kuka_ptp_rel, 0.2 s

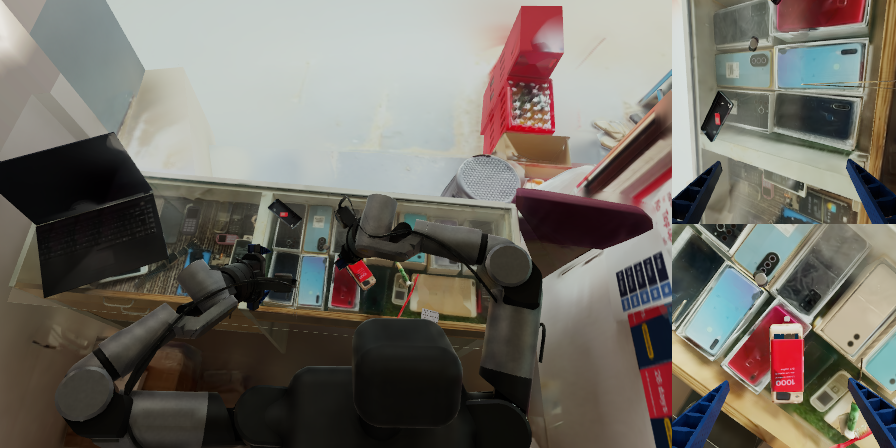R joints -108 -39 81 -88 85 -75 130, 412 22 126, 17 12 -98, 59 -81 0, 100. L joints -88 113 -84 -136 -89 -42 -43, 356 267 138, 46 -26 -85, -87 2 -49, 101. Camera 0 56 1172, 43 3 -90, 2 -100 -2

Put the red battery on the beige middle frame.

END
